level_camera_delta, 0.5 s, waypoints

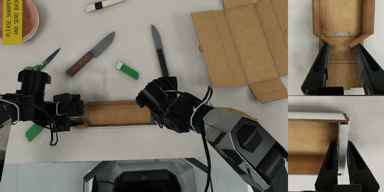R 69 885 114, -1 99 16, 100 0 4, 9. L -185 878 109, 58 82 1, 4 -1 -100, 35. Camera 909, 0 98 19, 100 0 0

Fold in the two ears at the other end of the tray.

R500500500500500500491 L512500501500500500482
